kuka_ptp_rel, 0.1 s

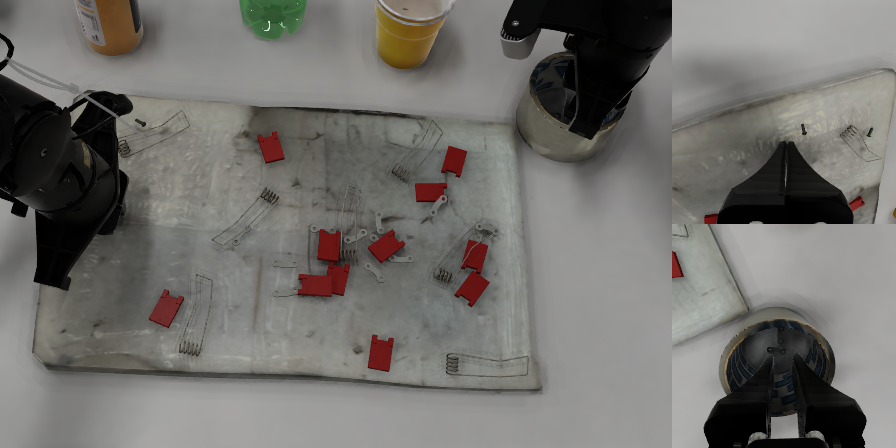R joints 5 130 -98 -2 59 -59, 460 -257 37, 8 1 -100, 91 -40 7, 16. L joints -26 108 -57 4 26 -105, 341 142 27, 25 -12 -96, 94 -22 27, 0. Camera -3 4 710, 44 -6 -89, 0 -100 7

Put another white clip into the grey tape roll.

R: PTP_REL {A1 0.38, A2 -0.80, A3 -0.81, A4 0.02, A5 1.55, A6 0.19}
